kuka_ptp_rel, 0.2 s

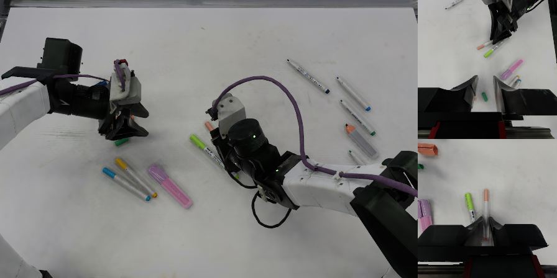R joints 42 106 45 22 8 4, 333 -28 21, 66 42 -62, 54 -84 1, 11. L joints -5 106 69 -38 60 71, 352 143 104, 6 -87 -50, -100 -8 2, 42. Camera 4 1 802, 41 1 -91, 1 -100 -1

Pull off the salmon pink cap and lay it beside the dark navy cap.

R: PTP_REL {A1 -0.04, A2 -4.20, A3 2.57, A4 -7.38, A5 -0.23, A6 0.01}
R: GRIP(0.0)
L: GRIP(42.3)
